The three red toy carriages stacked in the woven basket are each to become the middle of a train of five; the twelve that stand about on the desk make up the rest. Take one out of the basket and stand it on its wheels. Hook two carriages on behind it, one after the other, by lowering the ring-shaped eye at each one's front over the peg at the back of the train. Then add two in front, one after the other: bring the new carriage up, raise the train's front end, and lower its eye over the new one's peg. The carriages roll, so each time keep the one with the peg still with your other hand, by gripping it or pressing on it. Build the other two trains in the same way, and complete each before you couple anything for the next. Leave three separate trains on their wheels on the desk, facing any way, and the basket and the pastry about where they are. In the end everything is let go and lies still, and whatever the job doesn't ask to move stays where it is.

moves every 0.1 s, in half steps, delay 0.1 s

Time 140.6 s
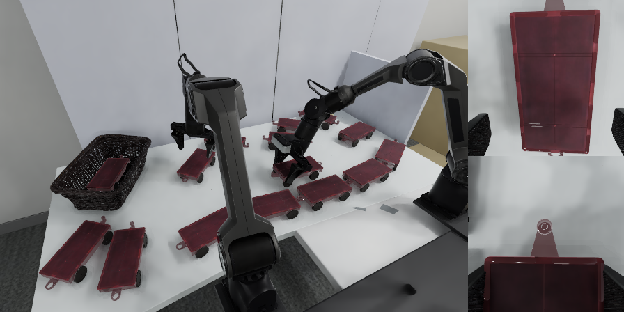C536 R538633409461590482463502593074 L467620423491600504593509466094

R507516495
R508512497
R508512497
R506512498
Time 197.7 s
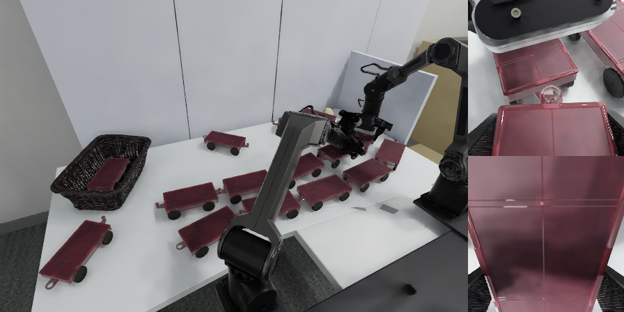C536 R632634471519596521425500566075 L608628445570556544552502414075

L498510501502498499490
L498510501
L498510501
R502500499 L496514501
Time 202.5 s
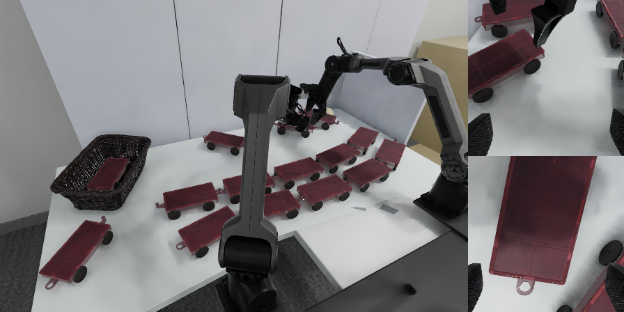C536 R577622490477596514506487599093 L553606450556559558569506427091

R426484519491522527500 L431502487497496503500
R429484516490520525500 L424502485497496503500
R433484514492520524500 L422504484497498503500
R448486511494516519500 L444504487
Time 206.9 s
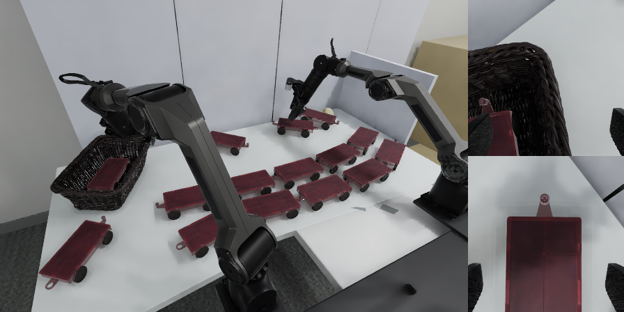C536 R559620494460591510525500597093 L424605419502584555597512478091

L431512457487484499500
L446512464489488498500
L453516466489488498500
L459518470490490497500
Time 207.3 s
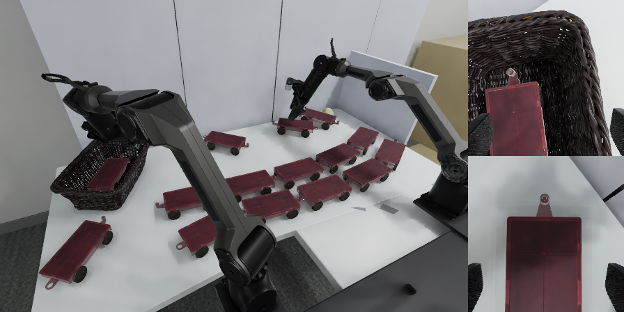C536 R559620494460591510525500597093 L413605413497586551598512485091

L470516477492492496500
L472516476492492496500
L475516477492494496500
L478514480492494496500
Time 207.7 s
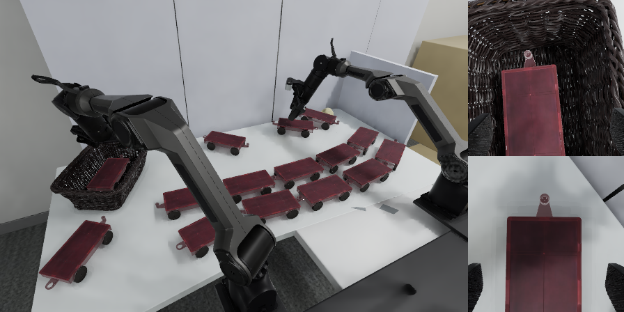C536 R559620494460591510525500597093 L407606410495587548599512490091

L480514482492494496500
L484514485494494496500
L486514486494496496500
L489514487494496496500
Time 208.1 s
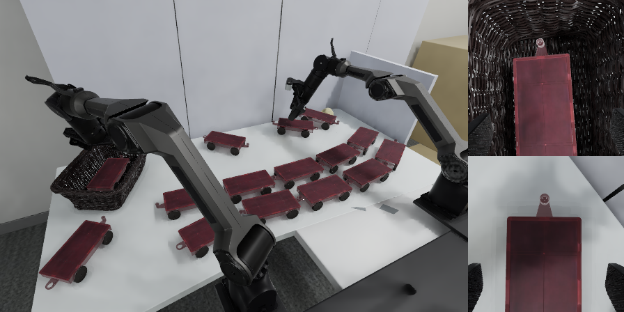C536 R559620494460591510525500597093 L403607408493588546599512493091

L491514486494496496500
L491512486494496496500
L491512486495496498500
L494510489495498498500
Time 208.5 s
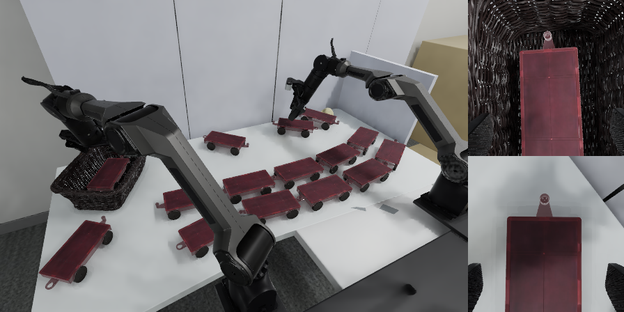C536 R559620494460591510525500597093 L401608406492589545599511495091

L499510492
L500510496
L503510497
L503510497
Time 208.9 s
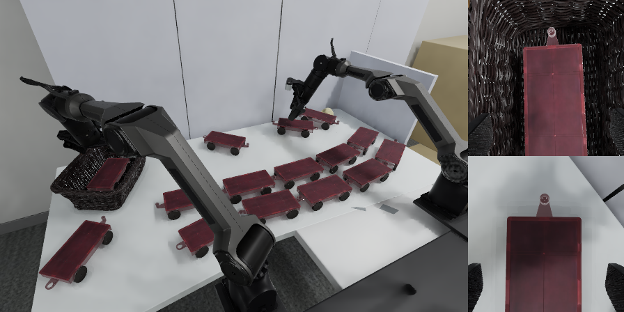C536 R559620494460591510525500597093 L400608406492589545599512495091

L502510495
L503508497
L501504497
hold
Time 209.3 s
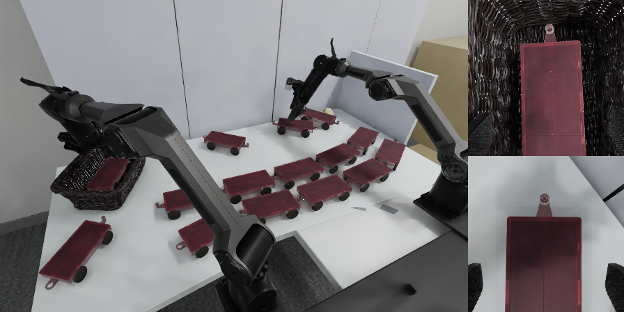C536 R559620494460591510525500597093 L400609405493590543599510495091

hold
hold
L497530503
L494560507499500496500
L492578507
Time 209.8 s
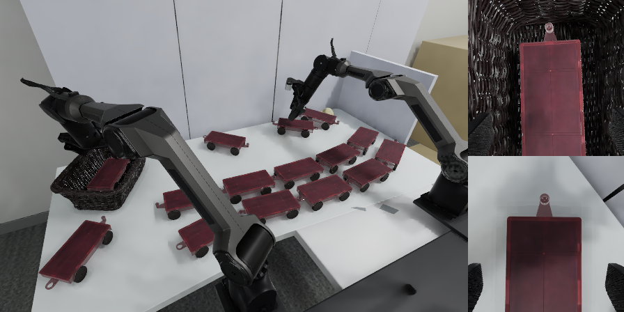C536 R559620494460591510525500597093 L400611405493590543599510496091

L495570508
L496556508
L499544509
L499538509
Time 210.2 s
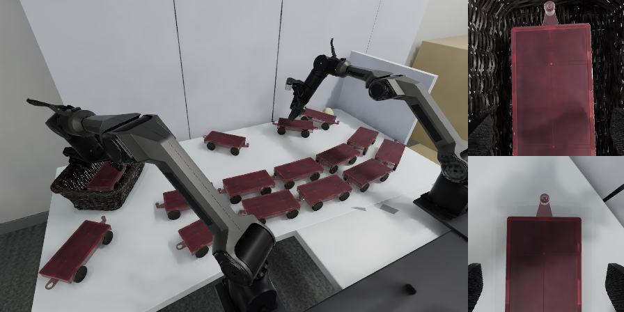C536 R559620494460591510525500597093 L399622405495591541600508496091

L501532508502502499500
L500528506
L502522506
L498518507
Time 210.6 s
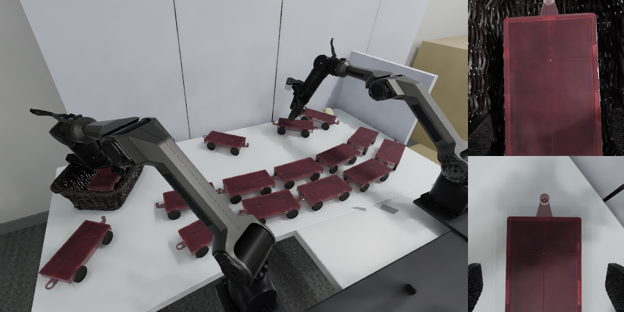C536 R559620494460591510525500597093 L399627405496591541600507496091

L498518507
L500520506
L500520506
L502514506
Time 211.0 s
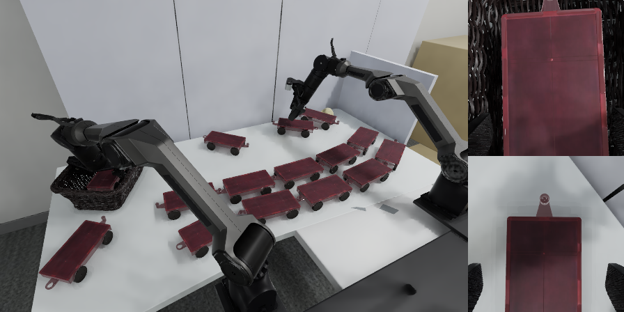C536 R559620494460591510525500597093 L398630406495591541600507495091

L502510506
L502506506
L504504505
L502502506
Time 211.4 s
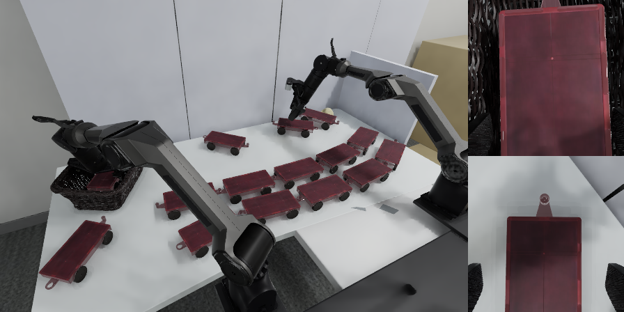C536 R559620494460591510525500597093 L398631405495591541600507495091

L502502506
L501502504
L503502503
hold
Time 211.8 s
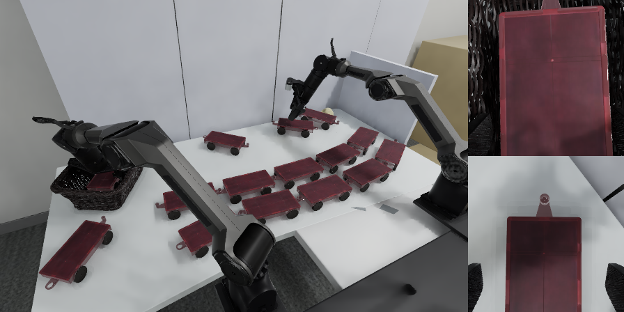C536 R559620494460591510525500597093 L398631406495591542600508495091

hold
hold
L501500497499500498471
L502500499499500498471
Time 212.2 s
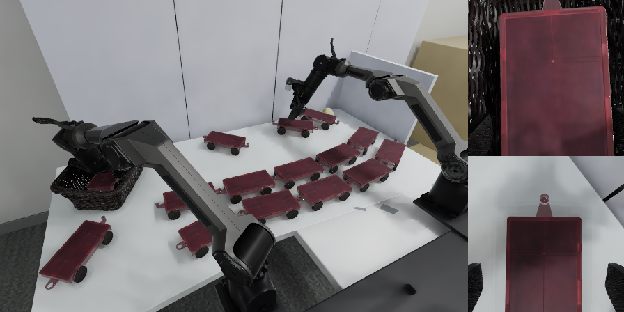C536 R559620494460591510525500597093 L398631406495590542600508495084

L502498499500500500485
L502496499500500500488
L502466499500500500488
L502436499500500500488
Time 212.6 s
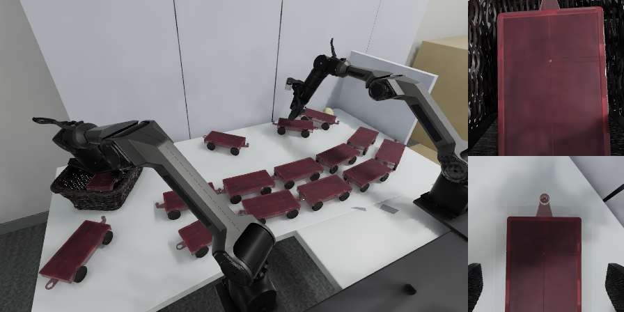C536 R559620494460591510525500597093 L398631406495590542600508495075

L500412500
L496396501502500506490
L492396501503498509490
R500518500 L492402501507496512490
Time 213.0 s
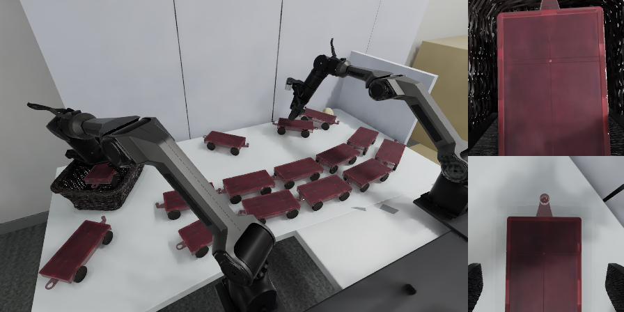C536 R559620494460591510525500597093 L400621406497591542600506495075

R498538501497500499500 L492406501507494512490
R500552500 L499410503507496514490
R501564497 L507414502507498512490
R500572496495500498500 L534432506503506508490
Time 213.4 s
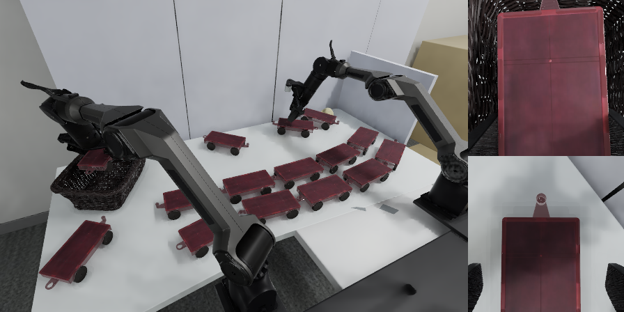C536 R559623494460591511526500597093 L399609406492589545599511497075

R498572494495500498500 L559450510499512503490
R498570494 L580464515498518501490
R498556494 L562474513498516501490
R498538494 L562476513498516501490
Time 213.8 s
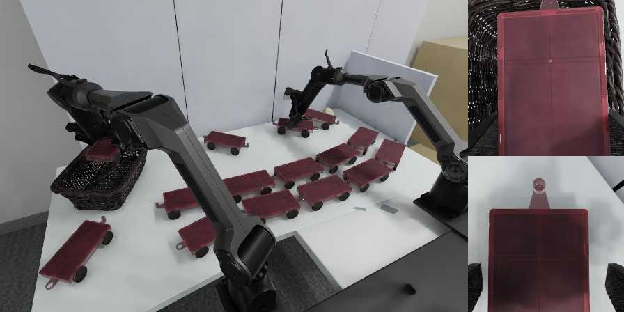C536 R559631494461592511526500597093 L409602407495589544599510491075

R499526492 L567478514498518501490
R499520492 L580480513497520499490
R499518492 L564480512500518500490
R499514492496498501469 L566482512500518500490
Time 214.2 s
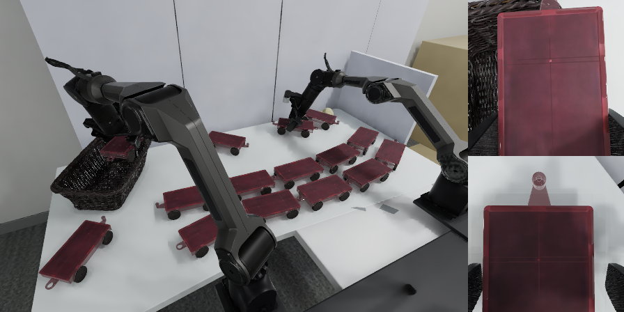C536 R559633494461592510526500597093 L420601409501591542598508481075

R499510492496498501469 L573484512500518500490
R500506494496498501482 L581486513500520500490
R500504496497500499489 L563484515503516501490
R502478493497502499489 L563484515503516503490
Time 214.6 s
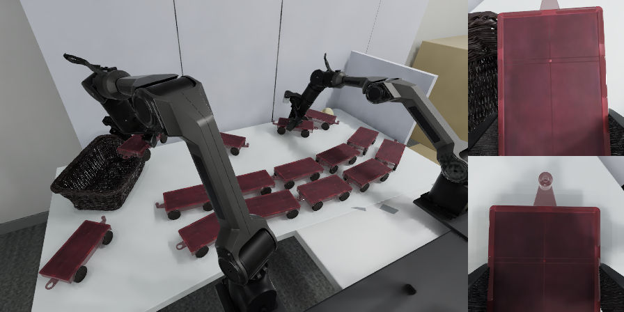C536 R559634494460591510525501597075 L433601409507591540596505471075

R502452493496502500489 L568484515504518505490
R504428492497504499490 L578486516504520505490
R503430497 L561486516506516504490
R505422496503510501490 L561486516506516504490
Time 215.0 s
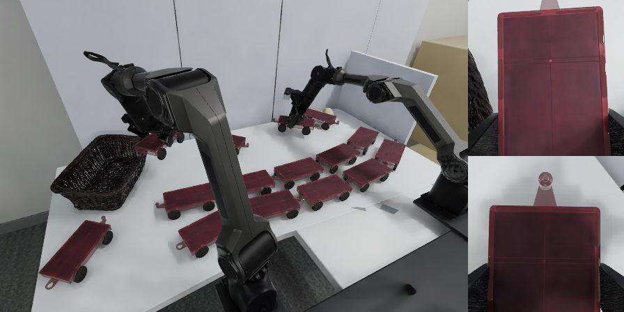C536 R559629493461592508526503597075 L445601411512592538592504461075

R505414492503516501490 L566484518506518504490
R506406487501522502490 L578486520506520504490
R505426485500518500490 L562486518506516504490
R505428483500518500490 L562486518506516504490
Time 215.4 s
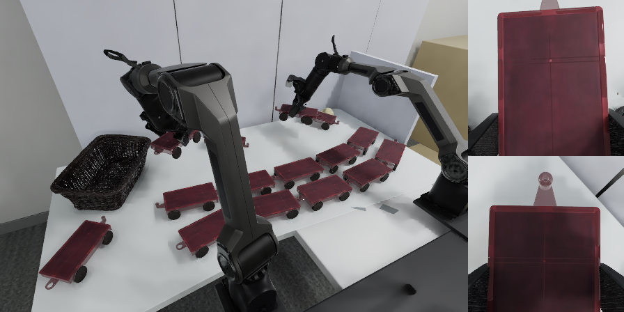C536 R560616493460591514534501594075 L457600412516591537588505452075

R508426480501520502490 L567486520506518504490
R509416479503524501490 L579486522505522502490
R505430485503520503490 L563486519505518502490
R506450483498528501490 L556488520505516502490
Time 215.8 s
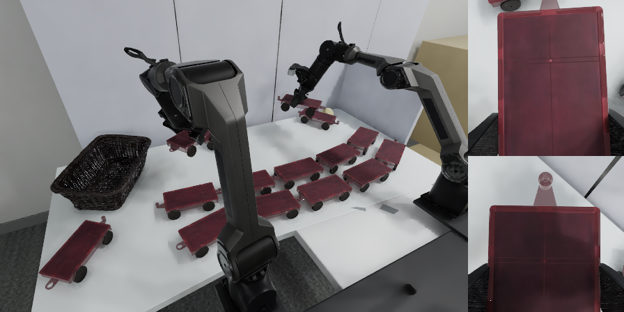C536 R560604491461590519545501590075 L469600414520591536582505443075

R511472477492536496490 L557488522505516502490
R514486474492546495490 L564488523505518502490
R516490473494550496490 L567486526505520502490
R515492477497550499490 L567486526505520502490
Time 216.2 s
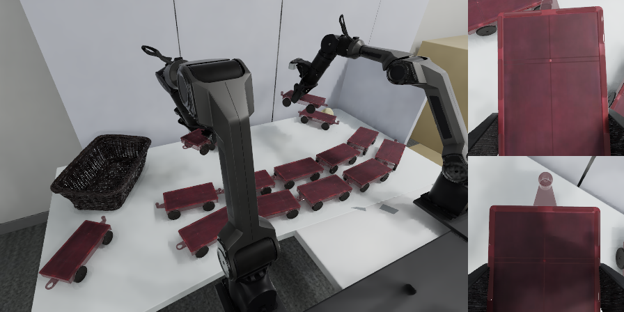C536 R562600487467592522562503579075 L479600417523591534576505435075

R513490482503552501490 L568486528505520502490
R513488484503552501490 L567486531505518502490
R513488484503552501490 L565486531505518502490
R515488482503550503490 L563490532505518502490
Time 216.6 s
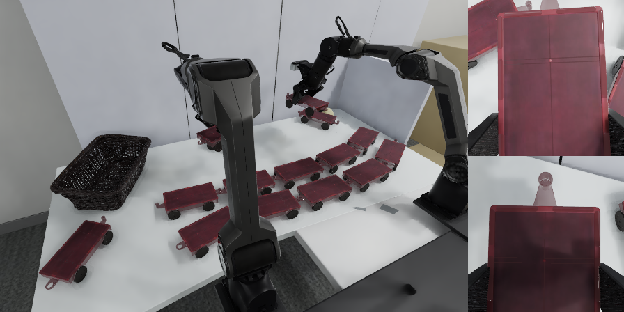C536 R564600483476593529581503558075 L491600420527591532568505426075

R515490482505550502490 L563492532503518503490
R515488484504550500490 L563492532503518501490
R515488484504552500490 L563492532503516501490
R517490483503552501490 L563492532503516501490
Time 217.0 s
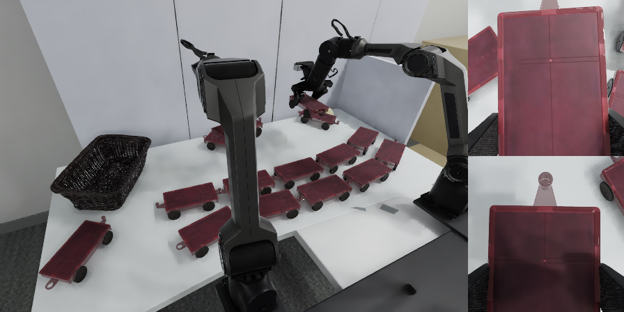C536 R566600479485592535594503533075 L502599425530590530559507420075

R522492479502552499490 L567492531501516502490
R524492478501552497490 L567494531501516502490
R524492478501552497490 L564496530501516502490
R526492478503550501490 L557512528503514501490
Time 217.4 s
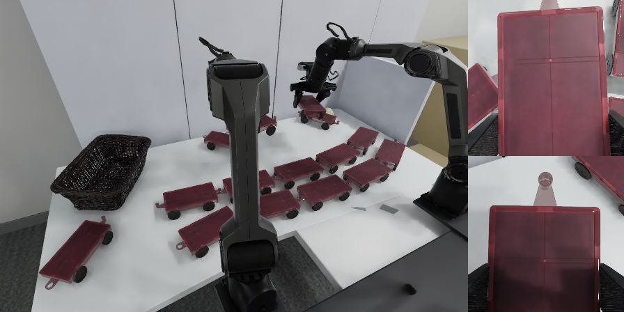C536 R569600476495592538600503505075 L514600430533591527551507414075

R526492478506550504490 L550528524503512501490
R526492478507550508490 L543542523503510501490
R525492480508550510490 L538548527505510502490
R525498480508550510490 L536550527507510502490
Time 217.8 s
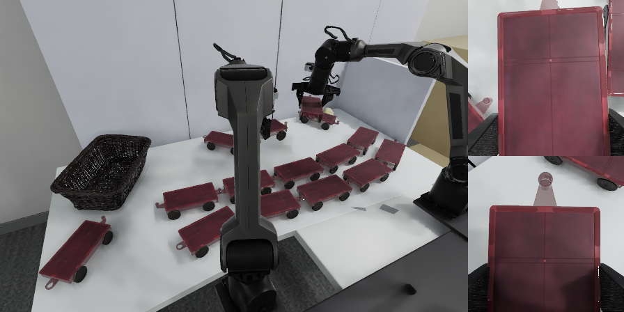C536 R571600472503592540597507478075 L522606432535591522545505411075

R523502481506550511490 L537552525504508500490
R520524484502544506490 L538554522504508500490
R517544487500536500490 L537556520504508500490
R515558490496532495490 L537554520504508500490
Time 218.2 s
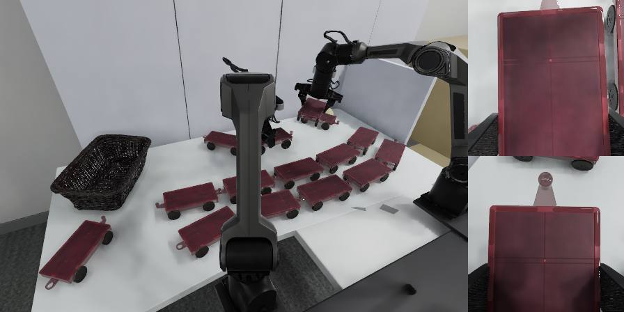C536 R574602469508591540588513453075 L528616434535591521540506408075

R514570491495528491490 L535554519504508499490
R512574491495526491490 L528550517504506499490
R514568491495524491490 L519544516506504500490
R511546496497518492490 L512526515506502500490
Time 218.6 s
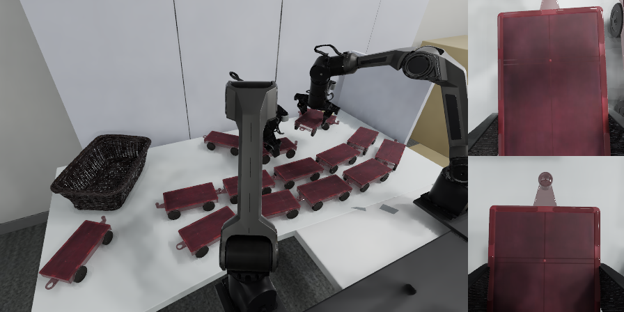C536 R576613468516592534579509440075 L533626435536591519536505407075

R508538497500514494490 L507522512
R506536500500510494490 L505520509
R506532500500508494490 L503518509
R506530500499506492490 L503516508
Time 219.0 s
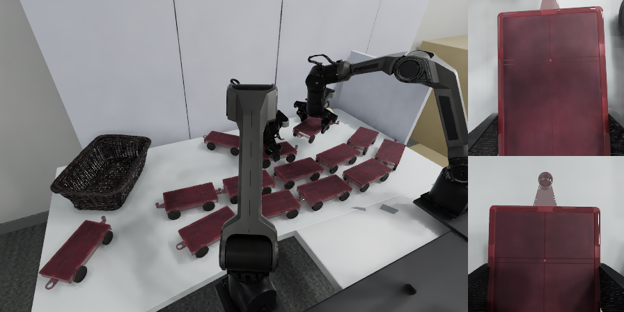C536 R577620467521593531575506434075 L533631436537591520535506407075

R504524500500504494490 L503512508
R503520503500502494490 L503510508
R500516504 L503508508
R500514504 L503504508
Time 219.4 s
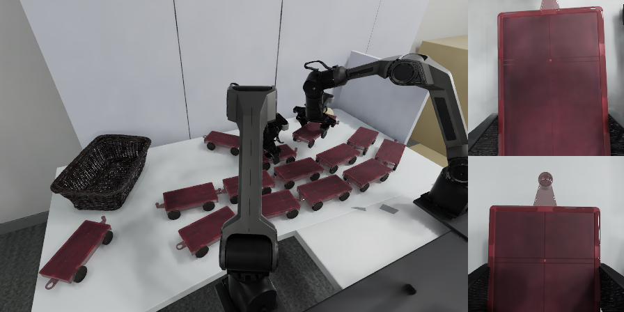C536 R577625466523593529573503432075 L533633436537591520535506407075

R500514506502502495490 L503500508
R500512506 L502500506
R502508506 L502500506
R501502504 L502500506
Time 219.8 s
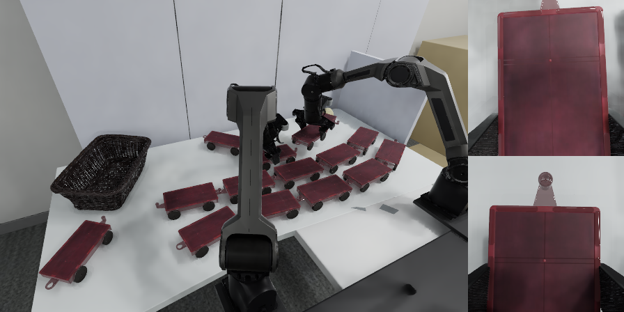C536 R577628466524593528573502432075 L533633436537591520535507407075

R501498504 L502500506
R501496504 L501500504
R501496504
R501498504
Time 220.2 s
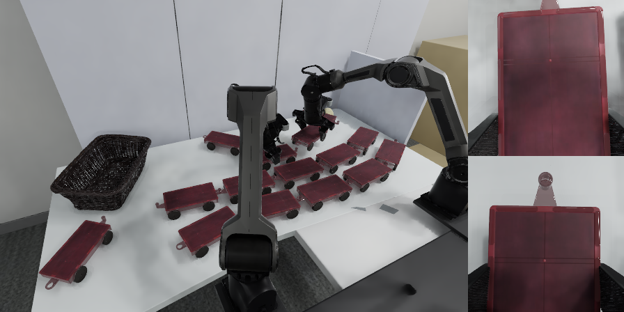C536 R577628467525593528573502431075 L534634437537591521535507407075

R501498504
hold
hold
hold
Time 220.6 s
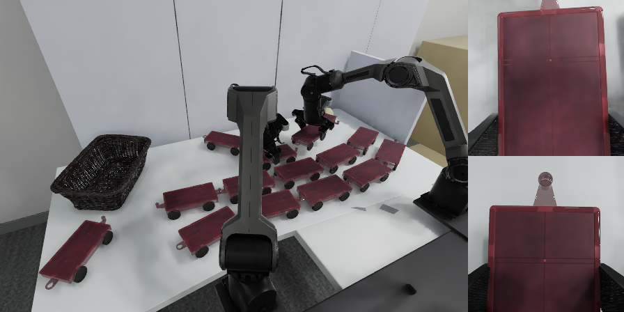C536 R577628467525592530573502432075 L534634437537591521535507407075

hold
hold
hold
hold
hold
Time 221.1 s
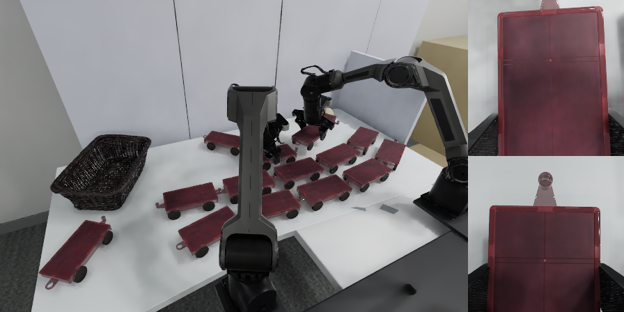C536 R577628467525592530573502432075 L534634437537591521535507407075

L500498500500500500520
L500496500500500500520
L499476498500500500512
L501458497
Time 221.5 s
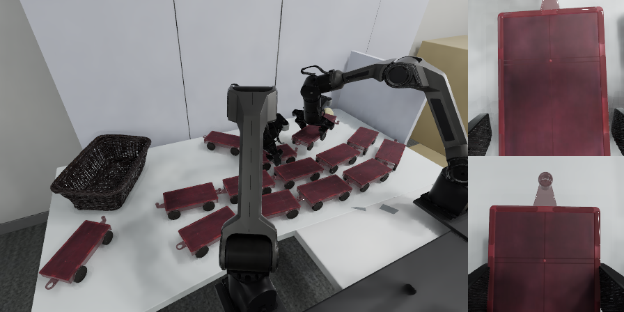C536 R577628467526592530573502432075 L534634437537591521535508407093

L502440495
L504428494
L521438499500502489500
L536450506501502480500
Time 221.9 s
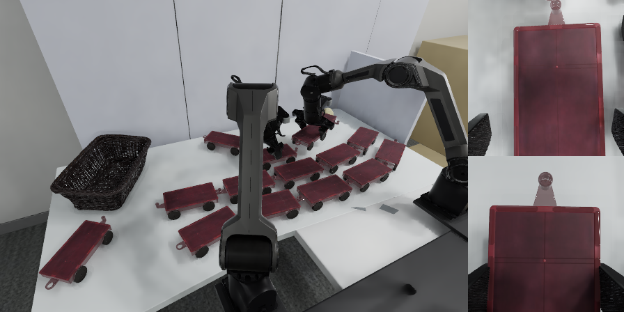C536 R577628467526592530573502432075 L534626438537590523536509407093

L550466509500502472500
L554476512502504470500
L539488507501504478500
L534494505501504480500
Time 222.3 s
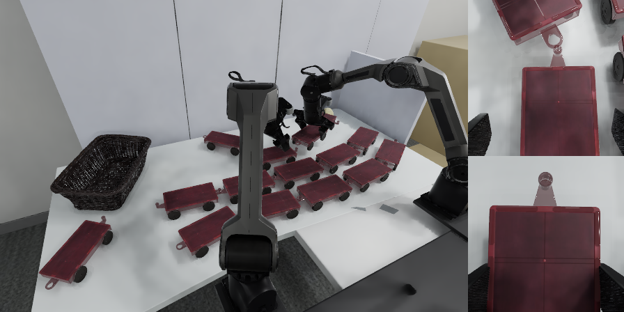C536 R577628467526592530573502432075 L541621441549584524537506407093

L531494503502504482500
L529492504502504482500
L525492504501504485500
L523492504501502487500
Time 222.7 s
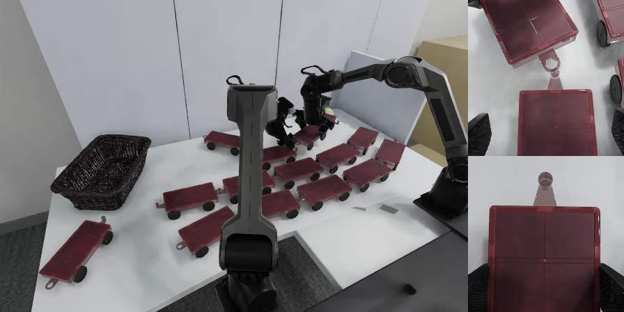C536 R577628467526592530573502432075 L545620442556579525537503407093

L522492502501504487500
L517494500500504489500
L517494500500504489500
L517494500500504489500
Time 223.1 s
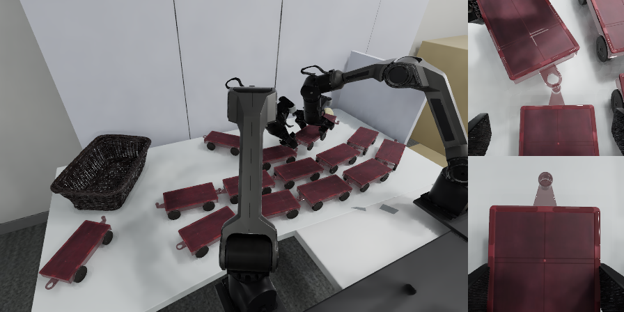C536 R577628467526592530573502432075 L548620443561575526536503407093

L516494498500502489500
L511494496500502494500
L507494495
L504498494
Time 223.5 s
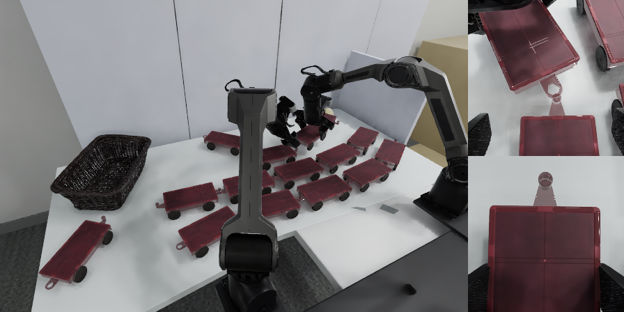C536 R577628467526592530573502432075 L550620444564572526536502407093

L504498494
L504498494
L504498494
L502498495
L502498495
hold
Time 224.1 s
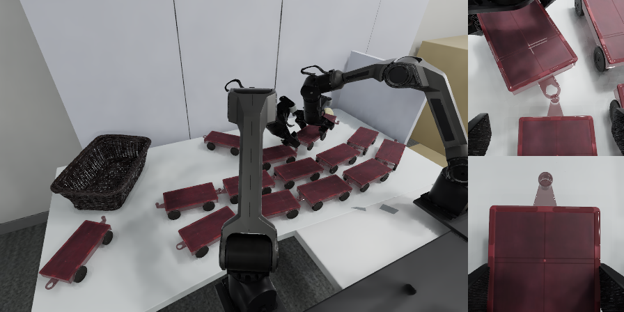C536 R577628467526592530573502432075 L550619444564572526536502407093

hold
hold
L501524497
L501544497
L500556500
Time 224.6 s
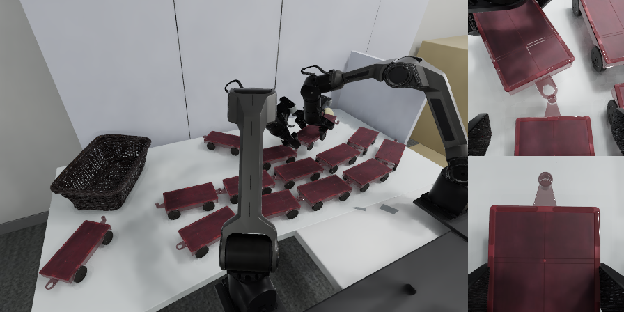C536 R577628467526592530573502432075 L551620443565572525535501406093

L499558503500500500500
L499550503
L497532503
L497526503
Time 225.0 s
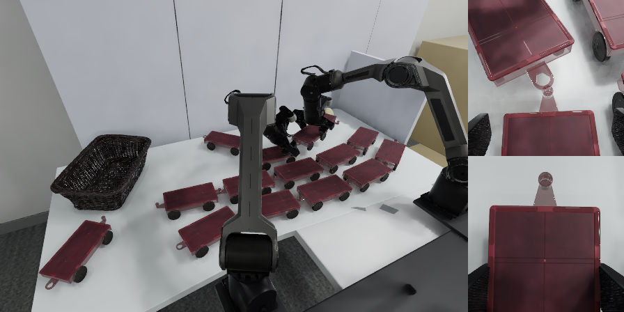C536 R577628467526592530573502432075 L551628442566572524534500406093

L496524506
L496526506
L495528504
L495528504
